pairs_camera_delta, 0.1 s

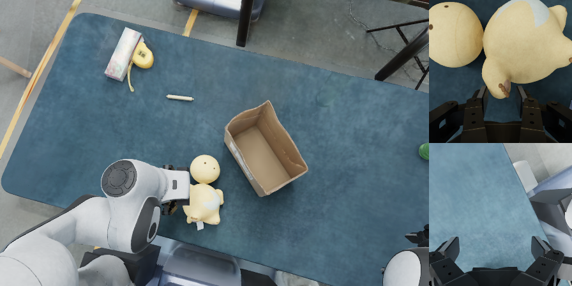R 388 236 599, 1 29 96, -69 70 -20, 85. L -111 142 831, 19 24 95, 2 97 -25, 34. Camera 943, 0 -25 -97

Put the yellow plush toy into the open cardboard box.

R: rotation rx=+0.1 ry=+0.0 rz=-0.1 | L: position x=+5 y=-5 z=+2 rotation rx=+0.0 ry=+0.9 rz=+1.3 grip=-34
